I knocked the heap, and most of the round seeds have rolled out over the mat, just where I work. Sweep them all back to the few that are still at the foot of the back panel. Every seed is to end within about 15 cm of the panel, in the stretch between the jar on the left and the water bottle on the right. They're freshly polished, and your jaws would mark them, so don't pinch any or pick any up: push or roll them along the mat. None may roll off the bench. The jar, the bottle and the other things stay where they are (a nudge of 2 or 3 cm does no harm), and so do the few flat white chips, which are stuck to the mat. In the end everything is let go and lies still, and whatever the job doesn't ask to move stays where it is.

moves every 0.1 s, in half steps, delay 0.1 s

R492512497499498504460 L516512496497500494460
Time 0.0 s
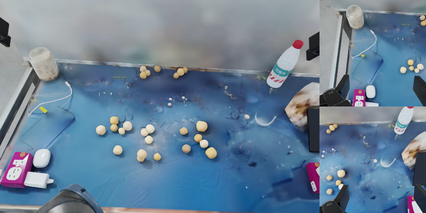C552 R591573343502588547600501494088 L419574347502589546600498500088

R481524496497498510460 L533524492497502490460
R467548492493496521460 L564548484493504481460
R456562489491494525470 L582564479493504475469
R446580485488492532486 L604580475488506467485
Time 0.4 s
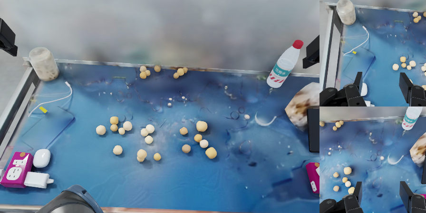C552 R586581341492590543599511496045 L428581345512590543599488498047

R439586484488492534495 L612586474487506465492
R437592484489492538500 L617592471487506463500
R438592486488492536500 L617592471487506465500
R438594486488492536500 L617592471487506465500
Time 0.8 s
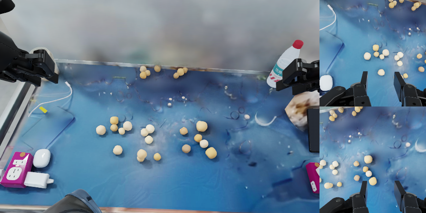C552 R575597338469588536594533500040 L449597340533588535594466497040

R437594484486490536500 L619594471487506463500
R437596482489490538500 L617596471487506463500
R437594484489492538500 L617596471487506463500
R437596484488492536500 L615596471487506465500
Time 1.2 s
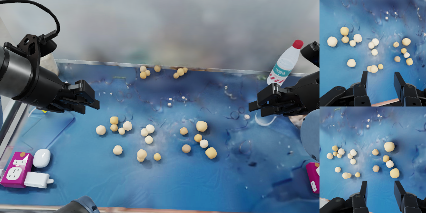C552 R563615335447581527584554502040 L470615334554580526584445497040

R439598484486492536500 L615596471487506463500
R439600484486490536500 L617598471487506463500
R439600484487492538500 L617598471487506463500
R437600484487492538500 L617600469485506464500
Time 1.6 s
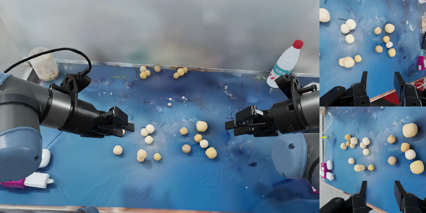C552 R551633332428568517569572501040 L492632329572567518568427499040

R437600482486492536500 L615600469485506464500
R444592485488492532500 L605594470488506467500
R450584486490492530500 L595584474490506471500
R464560490493494523500 L568560481491504479500
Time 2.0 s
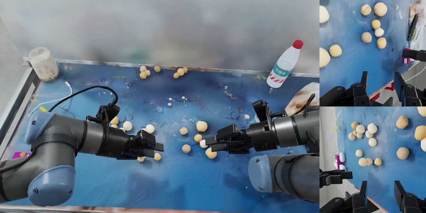C552 R541650330415552509552585498040 L511650324585552511552414502040

R475544491494496515500 L549544486492502485500
R487518496499498506500 L521520493497500492500
R494510497 L509510495
hold
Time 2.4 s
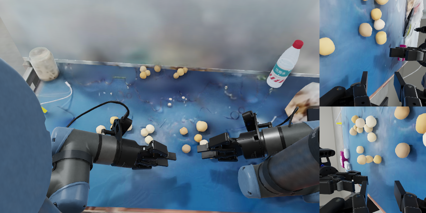C552 R538655329412546506546589497040 L517655323588546508546411505040

hold
hold
hold
R501510492 L503508490500504500500
R502520484498496500500 L505518479
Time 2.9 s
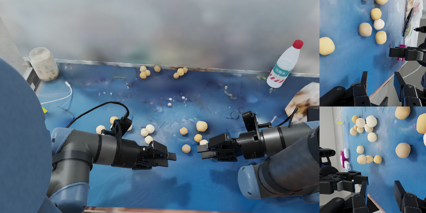C552 R538655328411546506546589497040 L517655322589546508546411504040

R501536480 L507532475500504500500
R502544484 L505540477
R501546490 L502542486
R501542494 L501542492
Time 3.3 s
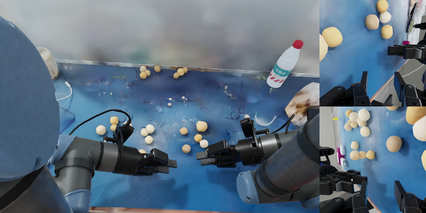C552 R538663325411546504546589497040 L518662318589546507546411503040

R500532498 L500532498
R500524500 L500524498
R500510502 L500510500
R500504502 L500504500
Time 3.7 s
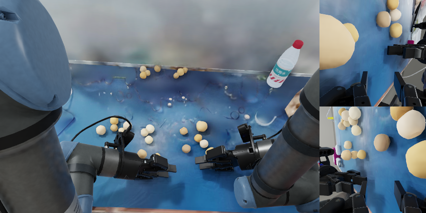C552 R538667325411546504546589497040 L518667318589546507546411503040

hold
hold
hold
hold
